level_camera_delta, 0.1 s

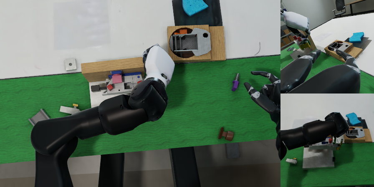R 301 1066 177, -83 14 54, 55 32 77, 34, tips 6 94 173, 8 146 187, -6 94 121, -25 98 124, -43 98 120. L 31 1090 203, -39 92 -1, 59 27 76, 0, tips 4 124 160, 5 151 164, 14 113 108, 34 116 106, 51 119 104. Camera 1218, 0 99 13, 100 0 0

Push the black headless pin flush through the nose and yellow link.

R500500500500500500506t500501500i500500500l500500500 L499501501501499500500t500500500i500500500
